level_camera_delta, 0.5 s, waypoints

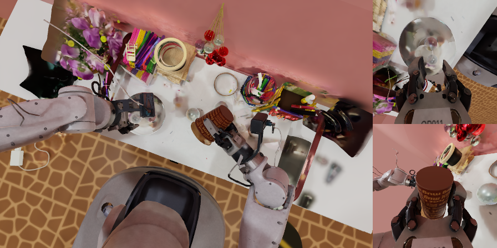R 70 688 90, -65 3 76, 47 80 37, 61. L -163 788 104, 37 93 5, 13 0 -99, 42. Camera 855, 0 99 11, 100 0 0

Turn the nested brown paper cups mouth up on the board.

R520499482443489559496 L581401479520499486494
